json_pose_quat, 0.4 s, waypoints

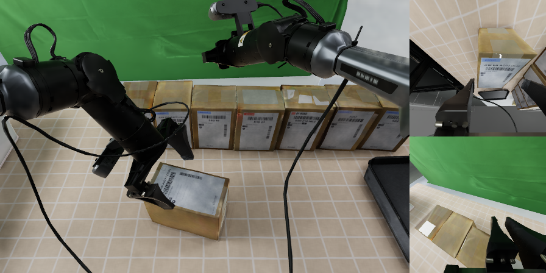R 532 -30 211, 74 37 -56, 40 -91 -8, 23. L 264 61 130, -14 -48 -87, 96 -28 0, 99. Camera 14 1 519, 67 2 -75, 0 -100 -2
{"right": {"position": [0.532, -0.030, 0.211], "rotation": [0.131, -0.870, -0.160, -0.449], "gripper": 0.023}, "left": {"position": [0.264, 0.061, 0.130], "rotation": [0.153, 0.773, 0.580, -0.206], "gripper": 0.099}}

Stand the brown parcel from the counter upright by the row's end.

{"right": {"rotation": [0.130, -0.870, -0.160, -0.448], "gripper": 0.022}, "left": {"position": [0.256, 0.036, 0.087], "rotation": [0.156, 0.773, 0.580, -0.204], "gripper": 0.100}}
